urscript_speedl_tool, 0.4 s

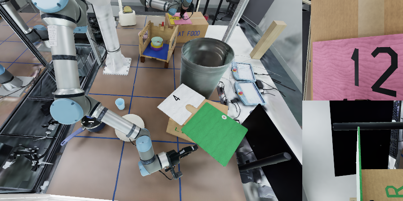R 245 769 207, 93 -1 36, 1 100 0, 24. L 356 747 1759, -6 81 59, 7 59 -80, 30. Camera 991, 0 82 57, 100 0 0

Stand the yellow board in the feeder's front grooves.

speedl(in_tool([0.000, 0.000, 0.000, 0.00, 0.00, 0.00]), a=5) # right
rq_move(186) # right
speedl(in_tool([0.000, 0.000, 0.000, 0.00, 0.00, 0.00]), a=5) # left
rq_move(168) # left
